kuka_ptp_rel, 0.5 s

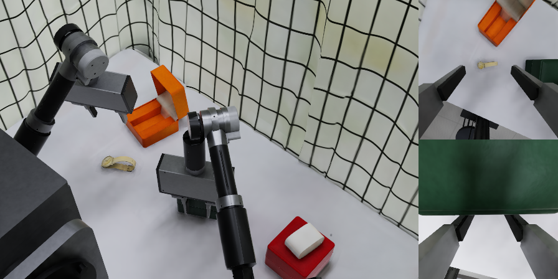R joints 140 -97 -138 -69 33 108 24, 417 -29 50, 0 -1 -100, 44 -90 1, 42. L joints 59 108 108 104 -159 127 -35, 412 218 198, 23 11 -97, 42 -91 0, 64. Camera -55 -454 1092, 48 40 -78, 64 -77 0

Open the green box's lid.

R: PTP_REL {A1 5.95, A2 -3.51, A3 0.67, A4 8.87, A5 3.99, A6 4.65, A7 -1.16}
R: GRIP(40.1)
L: GRIP(64.1)
